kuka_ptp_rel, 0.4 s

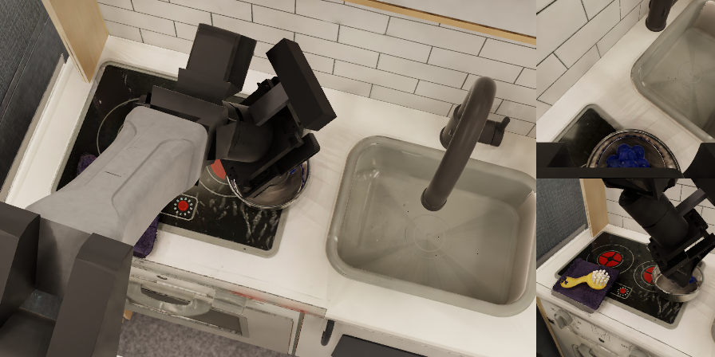R joints -3 108 68 -22 27 40, 403 -77 96, 38 -48 -79, -77 -64 2, 40. Camera 84 -164 916, 34 10 -93, 27 -96 0

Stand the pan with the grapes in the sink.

PTP_REL {A1 0.01, A2 -0.17, A3 -0.37, A4 0.47, A5 -0.02, A6 -0.05}
GRIP(54.1)
